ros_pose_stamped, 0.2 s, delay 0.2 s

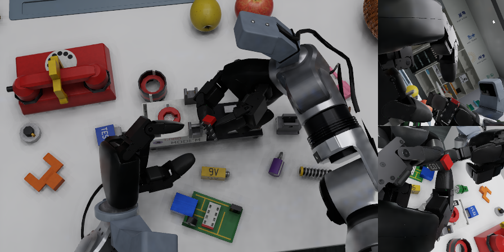R 270 -23 160, -82 58 -3, 50 68 -54, 14, tips 5 74 125, 4 95 121, -41 42 60. L 250 23 164, 43 -90 -8, -58 -20 -79, 45, tips 3 -57 120, -1 -115 127, -40 -49 61. Camera 54 30 776, 34 -3 -94, -8 -100 0
right_pose: {position: {x: 0.2702, y: -0.0227, z: 0.1603}, orientation: {x: -0.399, y: -0.596, z: -0.017, w: 0.696}}
right_gripper: {position: 0.0144}
right_thumb: {thumb_x: 0.0053, thumb_y: 0.0738, thumb_z: 0.1251}
right_index: {index_x: 0.0042, index_y: 0.0948, index_z: 0.1207}
right_middle: {middle_x: -0.0409, middle_y: 0.0418, middle_z: 0.0598}
left_pose: {position: {x: 0.2498, y: 0.0229, z: 0.1644}, orientation: {x: 0.383, y: -0.629, z: 0.673, w: 0.071}}
left_gripper: {position: 0.0450}
left_thumb: {thumb_x: 0.0029, thumb_y: -0.0572, thumb_z: 0.1202}
left_index: {index_x: -0.0007, index_y: -0.1154, index_z: 0.1268}
left_middle: {middle_x: -0.0396, middle_y: -0.0488, middle_z: 0.0606}

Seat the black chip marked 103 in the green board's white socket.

right_pose: {position: {x: 0.2538, y: -0.0432, z: 0.1232}, orientation: {x: -0.379, y: -0.718, z: -0.008, w: 0.584}}
right_gripper: {position: 0.0000}
right_index: {index_x: 0.0042, index_y: 0.0949, index_z: 0.1207}
left_pose: {position: {x: 0.2377, y: 0.0605, z: 0.1424}, orientation: {x: 0.415, y: -0.721, z: 0.548, w: 0.090}}
left_gripper: {position: 0.0520}
left_thumb: {thumb_x: 0.0030, thumb_y: -0.0574, thumb_z: 0.1202}
left_index: {index_x: -0.0007, index_y: -0.1152, index_z: 0.1268}
